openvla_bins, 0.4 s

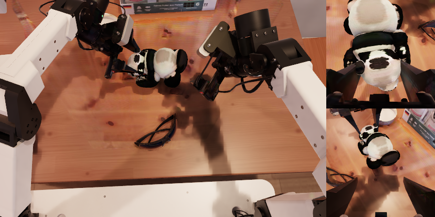R 97 -96 679, -48 -4 88, 53 -80 26, 86. L -71 -127 776, 67 36 65, -19 93 -32, 55. Camera 789, -1 -32 -95

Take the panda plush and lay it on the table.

80 102 147 124 123 70 255 127 128 129 128 128 127 41
